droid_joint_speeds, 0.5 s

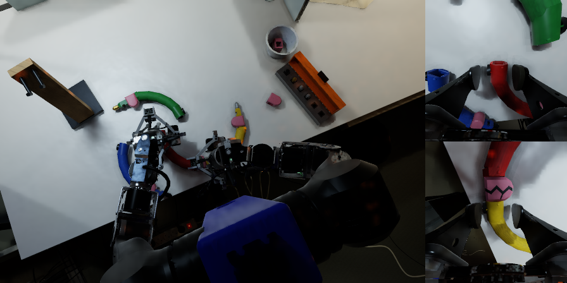R joints 12 20 -60 89 13 18 -59, 168 -20 20, 9 24 -97, 97 -25 2, 58. L joints -19 -12 38 70 -24 15 61, 306 97 20, 26 -6 -96, -25 -97 -1, 61. Camera 93 12 919, 14 -6 -99, -41 -91 0

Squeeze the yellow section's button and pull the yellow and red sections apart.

[-0.01, 0.00, 0.00, 0.00, -0.01, -0.01, -0.01, 0.36, 0.00, 0.00, 0.00, 0.00, 0.01, 0.00, 0.00, 0.31]
